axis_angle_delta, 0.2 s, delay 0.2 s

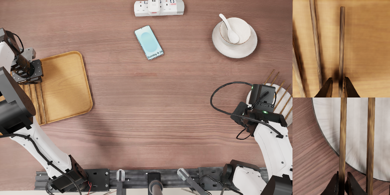R 210 -322 32, 26 -20 -94, -60 -80 0, 5. L 363 436 16, -2 -2 -100, 27 -96 2, 14. Camera 16 18 889, 30 1 -95, -1 -100 -1

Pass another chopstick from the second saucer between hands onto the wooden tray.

right position: 2.0 1.9 6.7; rotation: -0.12 -0.35 0.93 9.2; gripper: 0.0
left position: 0.5 -1.0 4.7; rotation: 0.54 -0.30 0.79 2.9; gripper: 1.9
